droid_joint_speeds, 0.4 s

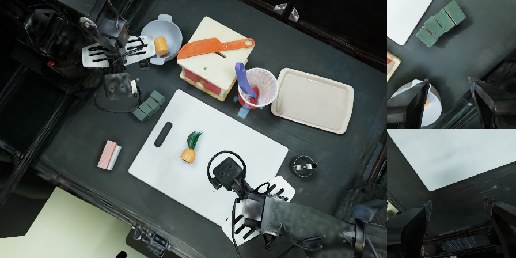R joints 16 4 14 5 77 37, -119 -152 124, -5 -14 -99, 94 -35 0, 68. L joints 8 -27 45 -4 67 60, 28 262 124, -6 -6 -100, -63 78 -1, 53. Camera -106 11 705, 14 8 -99, 49 -87 0

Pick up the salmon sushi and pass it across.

[0.00, 0.00, 0.00, 0.00, 0.00, 0.00, 0.01, -0.68, 0.15, -0.08, 0.15, 0.02, -0.50, 0.23]
